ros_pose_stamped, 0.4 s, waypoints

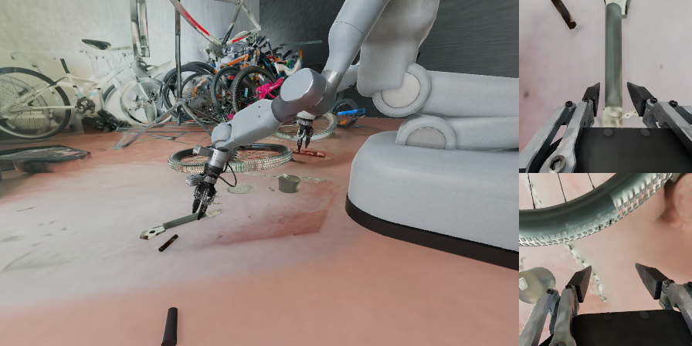R 352 -259 137, 11 0 -99, -20 -98 -3, 69. L 506 401 19, 17 42 -89, 93 -38 0, 42. Camera -68 963 457, 46 -82 -34, -87 -49 0
right_pose: {position: {x: 0.3517, y: -0.2594, z: 0.1372}, orientation: {x: -0.993, y: 0.102, z: -0.054, w: 0.007}}
right_gripper: {position: 0.0691}
left_pose: {position: {x: 0.5056, y: 0.4007, z: 0.0193}, orientation: {x: -0.807, y: -0.543, z: -0.190, w: 0.131}}
left_gripper: {position: 0.0421}

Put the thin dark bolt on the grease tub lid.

right_pose: {position: {x: 0.3517, y: -0.2596, z: 0.1372}, orientation: {x: -0.993, y: 0.102, z: -0.054, w: 0.007}}
right_gripper: {position: 0.0696}
left_pose: {position: {x: 0.5009, y: 0.4133, z: 0.0596}, orientation: {x: -0.798, y: -0.559, z: -0.186, w: 0.129}}
left_gripper: {position: 0.0432}
